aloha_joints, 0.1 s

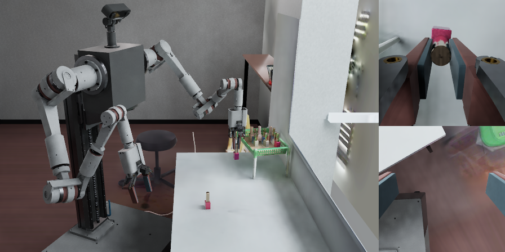R joints 124 -67 -83 -117 28 137 9, 448 -418 246, 24 -1 -97, -4 -100 0, 78. L joints -127 -83 132 -99 -33 120 1, 577 242 211, 0 0 -100, -79 -61 0, 15. Torso joints 601. Base. Camera 1093 -1412 943, -40 85 -34, 91 42 0
[-2.217, -1.455, 2.312, -1.733, -0.579, 2.099, 0.010, 0.19, 2.161, -1.169, -1.449, -2.050, 0.488, 2.399, 0.155, 1.00, 0.601, 0.000, 0.000, 0.000]

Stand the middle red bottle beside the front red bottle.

[-2.169, -1.518, 2.385, -1.735, -0.522, 2.074, -0.057, 0.07, 2.161, -1.169, -1.449, -2.050, 0.488, 2.399, 0.155, 1.00, 0.601, 0.000, 0.000, 0.000]
